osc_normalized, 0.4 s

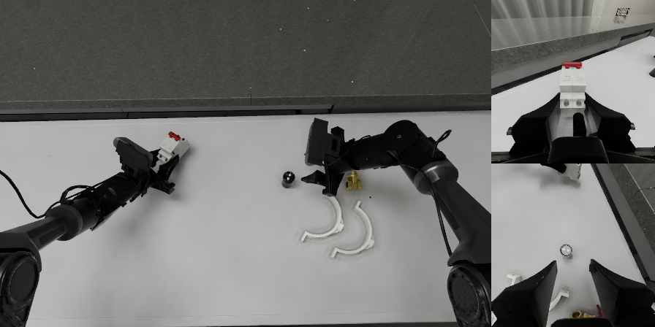R 420 -137 90, 17 53 -83, 98 -21 6, 52. L 465 191 47, 76 -48 -44, -53 -85 -1, 34. Camera 143 -10 726, 41 2 -91, 1 -100 -2

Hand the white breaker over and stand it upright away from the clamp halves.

[0.006, -0.010, -0.002, 0.004, -0.002, -0.004, -0.06, -0.001, 0.000, 0.001, 0.000, 0.000, 0.000, 1.00]
